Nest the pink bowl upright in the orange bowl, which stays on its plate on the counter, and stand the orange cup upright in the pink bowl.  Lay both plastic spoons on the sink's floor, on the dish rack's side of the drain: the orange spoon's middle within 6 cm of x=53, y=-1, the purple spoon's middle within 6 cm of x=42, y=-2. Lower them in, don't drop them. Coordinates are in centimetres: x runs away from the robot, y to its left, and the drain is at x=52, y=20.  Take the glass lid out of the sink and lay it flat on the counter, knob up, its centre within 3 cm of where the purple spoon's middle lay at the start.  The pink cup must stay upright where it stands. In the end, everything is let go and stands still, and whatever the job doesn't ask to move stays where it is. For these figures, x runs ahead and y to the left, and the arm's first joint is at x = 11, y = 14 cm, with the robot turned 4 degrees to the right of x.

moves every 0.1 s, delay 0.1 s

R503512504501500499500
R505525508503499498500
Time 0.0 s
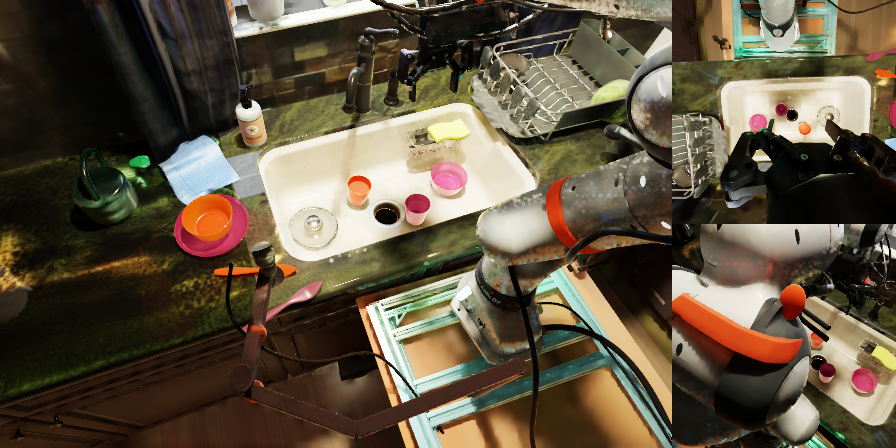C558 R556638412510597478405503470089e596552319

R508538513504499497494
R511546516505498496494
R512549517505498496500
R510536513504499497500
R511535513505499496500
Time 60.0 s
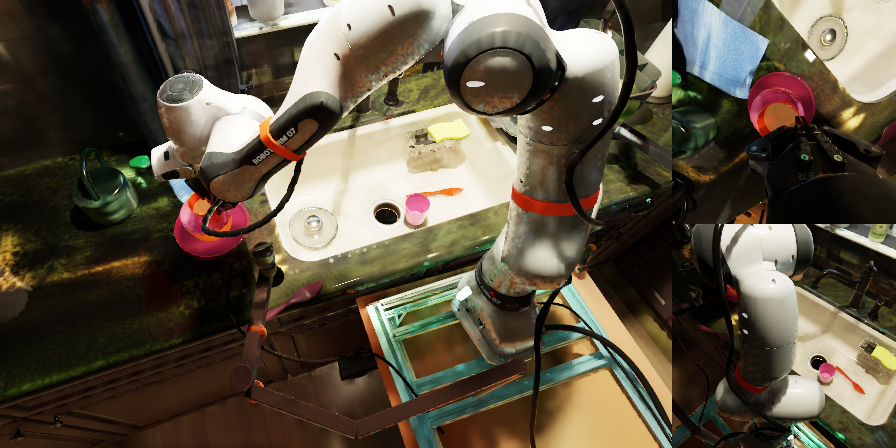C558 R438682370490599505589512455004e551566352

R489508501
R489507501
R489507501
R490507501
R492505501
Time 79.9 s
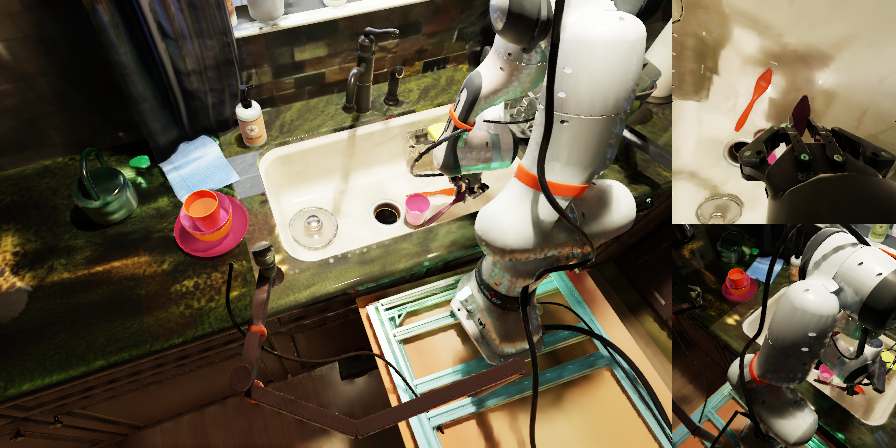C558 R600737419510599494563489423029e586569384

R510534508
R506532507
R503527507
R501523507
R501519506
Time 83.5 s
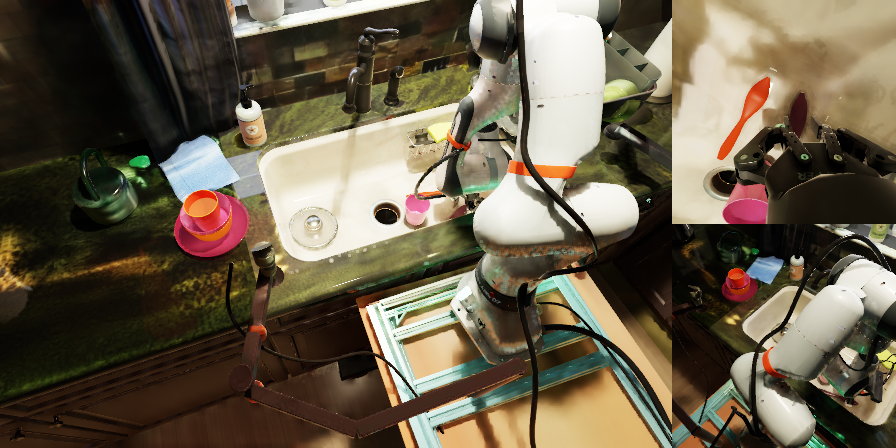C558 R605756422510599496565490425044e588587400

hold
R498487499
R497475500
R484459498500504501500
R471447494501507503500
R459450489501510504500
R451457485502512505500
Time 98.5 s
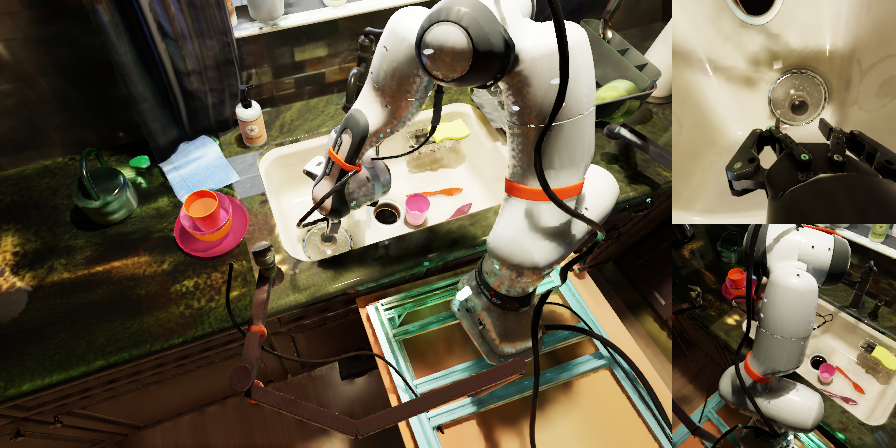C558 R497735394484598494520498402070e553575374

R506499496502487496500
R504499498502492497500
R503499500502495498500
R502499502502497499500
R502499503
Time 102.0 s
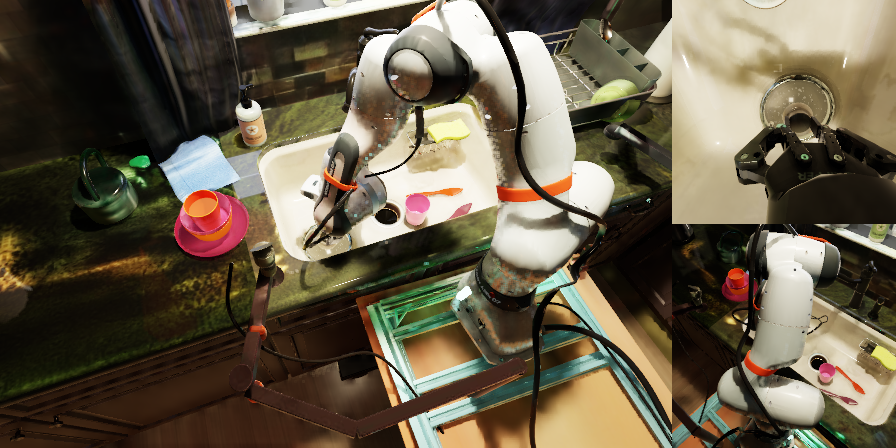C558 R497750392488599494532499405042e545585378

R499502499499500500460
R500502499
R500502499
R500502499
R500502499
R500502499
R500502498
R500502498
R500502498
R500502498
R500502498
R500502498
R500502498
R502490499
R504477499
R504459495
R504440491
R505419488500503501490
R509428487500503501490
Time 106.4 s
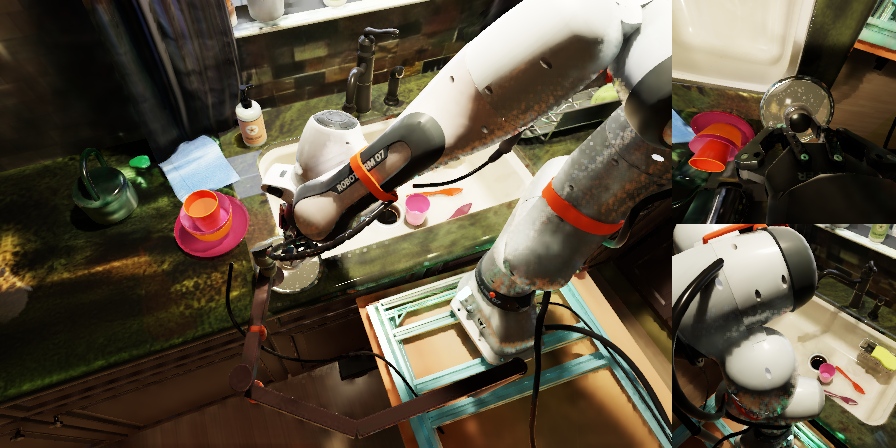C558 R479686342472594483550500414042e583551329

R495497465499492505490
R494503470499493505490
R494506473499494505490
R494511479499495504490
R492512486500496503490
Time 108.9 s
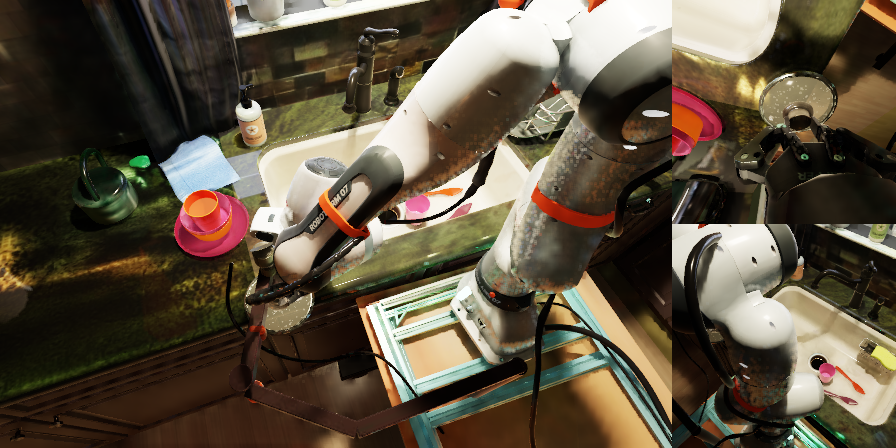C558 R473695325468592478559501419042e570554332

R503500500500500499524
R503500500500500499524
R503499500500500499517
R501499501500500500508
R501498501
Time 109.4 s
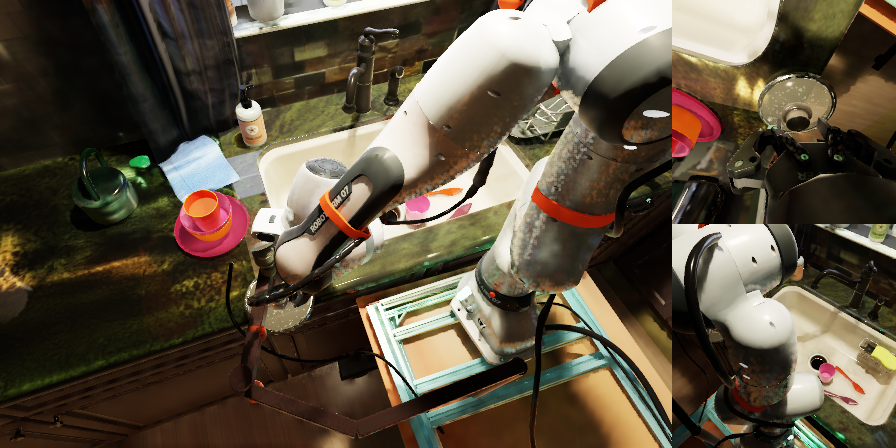C558 R473695325468592478559501419066e571554332

R500498501
R500498501
R500498501
R500498501
R500498501
R500498501
R504488503
R508477506
R515461512499500499507
R521448519499501499507
R526442525500502499518
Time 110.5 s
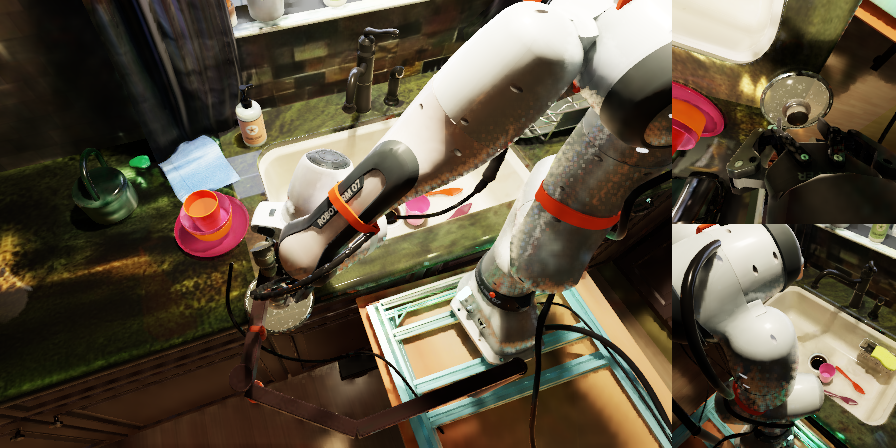C558 R474690326468592477560501420068e577553330

R529441527501502500513
R527451523501502499516
R524461518501502499509
R516476511500502499505
R510488506
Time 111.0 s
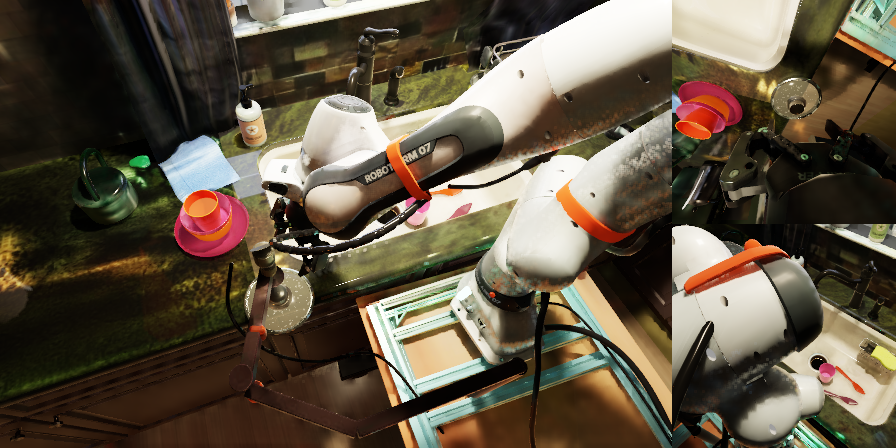C558 R481671334468592478560502420089e598552321

R506497503
R503501502
R501501502
hold
hold
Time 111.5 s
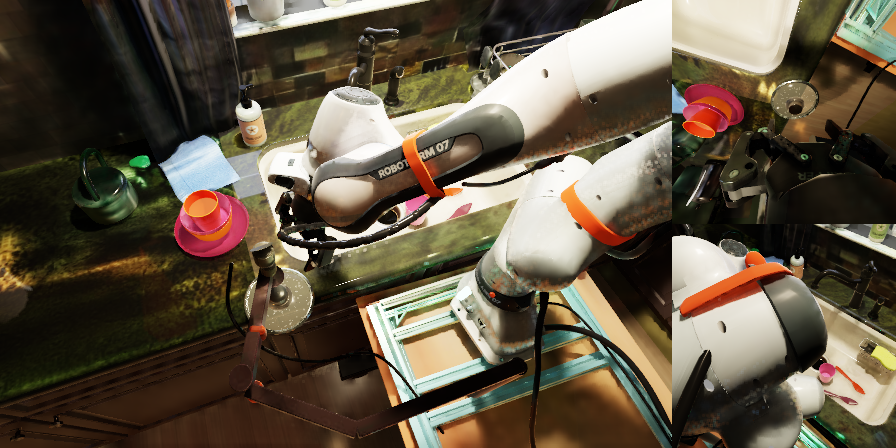C558 R483669335468592478559502420089e602552319

hold
R498499500
R497499500
R497499499
R497499499
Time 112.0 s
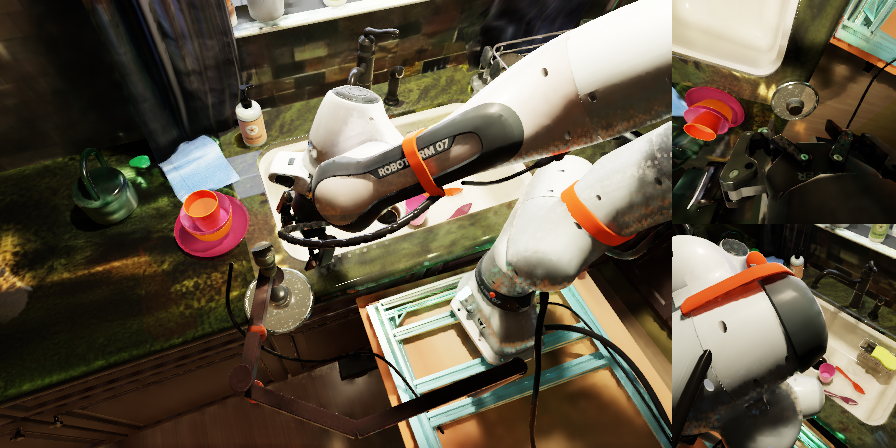C558 R484669335468592478559501419089e602552319

R497499499
R498500500
hold
hold
hold
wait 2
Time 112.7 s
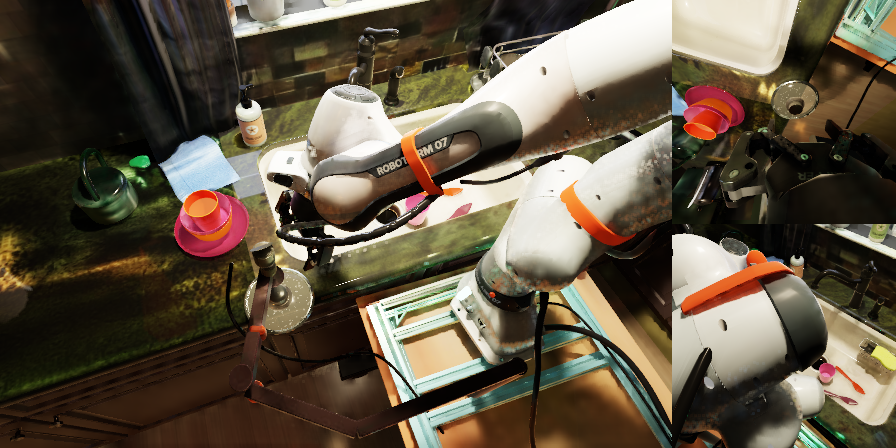C558 R483669335468592478559501419089e602552319

hold
hold
hold
hold
hold
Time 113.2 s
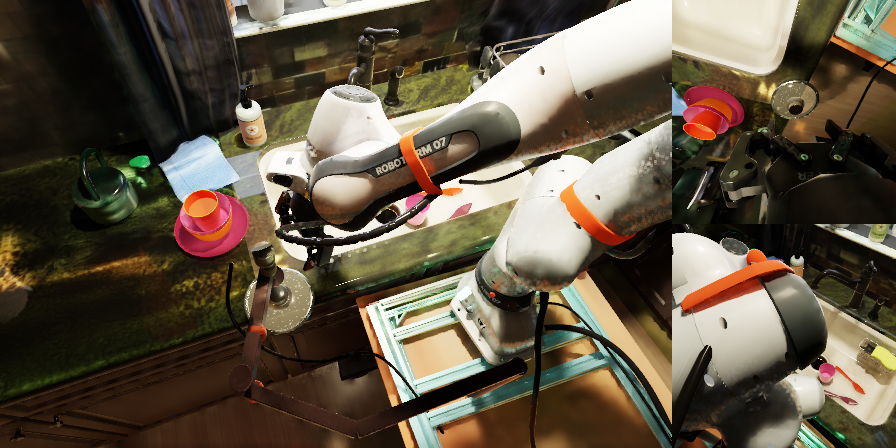C558 R483669335468592478559500419089e601552319

hold
hold
hold
hold
hold
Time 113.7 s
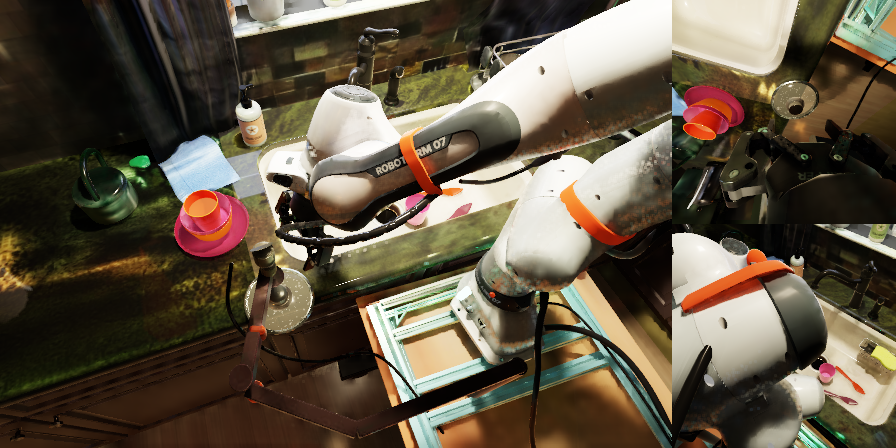C558 R483669335468592478559500419089e601552319

hold
hold
hold
hold
hold
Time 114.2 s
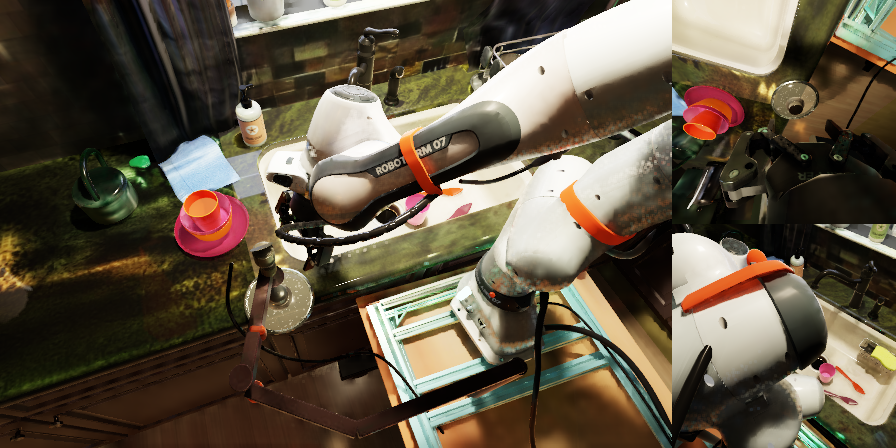C558 R483669335468592478559500419089e601552319

done
